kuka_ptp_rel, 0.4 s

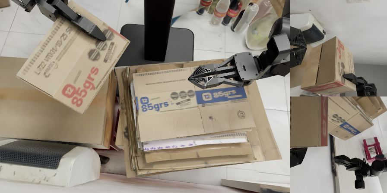R joints -112 -112 125 -137 13 -37 22, 286 -141 456, 32 84 -43, 30 34 89, 2. L joints 17 44 7 -123 37 12 -58, 354 115 401, 24 -96 -14, -97 -24 1, 0. Camera 605 10 944, -32 -3 -95, -10 99 0

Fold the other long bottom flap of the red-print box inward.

R: PTP_REL {A1 2.21, A2 1.35, A3 -3.46, A4 -1.67, A5 -7.44, A6 13.54, A7 13.22}
R: GRIP(0.0)
L: PTP_REL {A1 12.73, A2 -0.69, A3 12.82, A4 -6.93, A5 0.93, A6 2.66, A7 3.43}
